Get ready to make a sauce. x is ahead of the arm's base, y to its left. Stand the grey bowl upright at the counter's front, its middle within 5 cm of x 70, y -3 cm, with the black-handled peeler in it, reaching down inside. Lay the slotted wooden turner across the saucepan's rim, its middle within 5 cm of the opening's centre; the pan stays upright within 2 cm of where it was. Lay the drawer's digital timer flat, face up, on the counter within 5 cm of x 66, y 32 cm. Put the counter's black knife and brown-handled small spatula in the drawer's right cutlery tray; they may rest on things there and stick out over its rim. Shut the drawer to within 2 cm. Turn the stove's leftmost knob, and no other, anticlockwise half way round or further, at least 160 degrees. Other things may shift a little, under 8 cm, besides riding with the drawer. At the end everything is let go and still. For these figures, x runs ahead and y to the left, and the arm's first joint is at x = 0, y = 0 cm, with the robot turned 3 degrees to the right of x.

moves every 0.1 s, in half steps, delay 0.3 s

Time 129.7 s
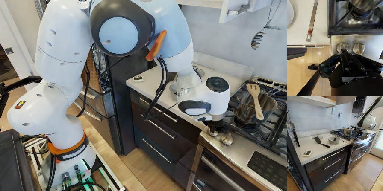C537 R580657382526593525569500427010e484519345

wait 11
R500496502491462489490
R500496500480424480490
R498496502472394472490
R498496502469380469490
R496494502467374467490
R494494501467370467490
R492494503467368467490
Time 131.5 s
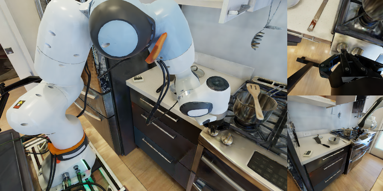C537 R580657382526594524589487456010e484520343

R492494503467368467490
R490496501465368467491e497504464
R488496501465368467490e495504465
R486496501465366469491
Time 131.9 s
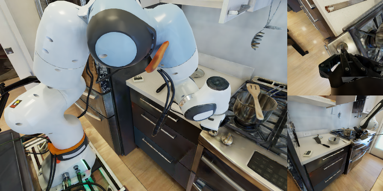C537 R581657382527593524592468522010e485522337

R484496499463366469491
R484498497463366469491
R484498497463368469491
R482498494460368470491
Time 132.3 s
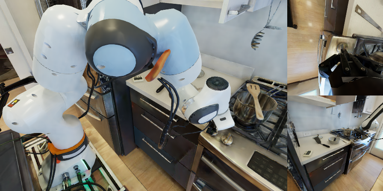C537 R582657382528593525551464578010e486523332

R483500492460368470491
R483500490458368470491
R483500488459368468491e492512457
R485500487470406479491e490504471
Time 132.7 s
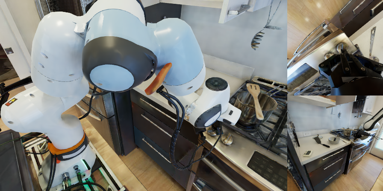C537 R582657383528592526484478596010e486526326

R485500487479444490490
R487500485486472497490
R487500485490484501491
R487500485492488501490
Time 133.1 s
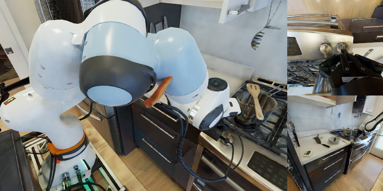C537 R581657384528592527433499574010e486529321

R487500485494492503490
R487500485494494503490
R487500485
R487500485
